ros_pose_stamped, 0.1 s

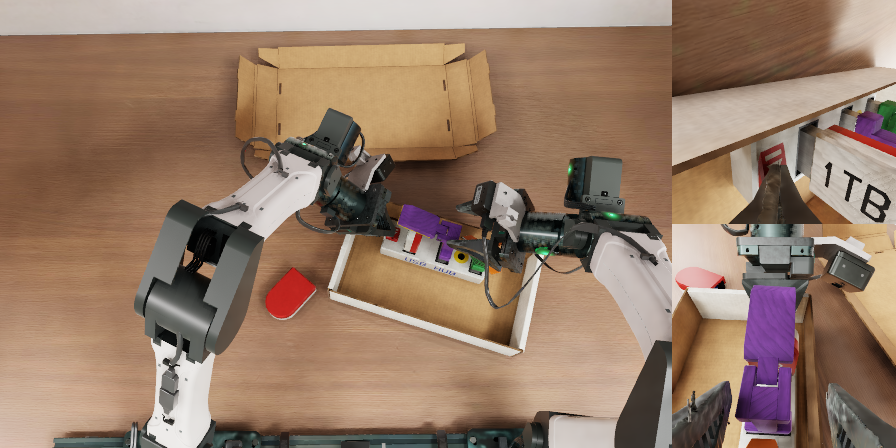R 311 -145 130, 28 81 -51, 95 -31 3, 54. L 338 -47 49, -18 -67 -72, -23 -69 69, 0. Camera 33 30 886, 35 1 -94, -1 -100 -1
right_pose: {position: {x: 0.3114, y: -0.1448, z: 0.1302}, orientation: {x: -0.699, y: -0.517, z: -0.407, w: 0.280}}
right_gripper: {position: 0.0536}
left_pose: {position: {x: 0.3380, y: -0.0466, z: 0.0490}, orientation: {x: 0.918, y: -0.140, z: -0.041, w: 0.369}}
left_gripper: {position: 0.0000}

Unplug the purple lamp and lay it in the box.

right_pose: {position: {x: 0.3028, y: -0.1420, z: 0.1127}, orientation: {x: -0.715, y: -0.507, z: -0.389, w: 0.285}}
right_gripper: {position: 0.0521}
left_pose: {position: {x: 0.3306, y: -0.0373, z: 0.0216}, orientation: {x: 0.931, y: -0.129, z: -0.062, w: 0.335}}
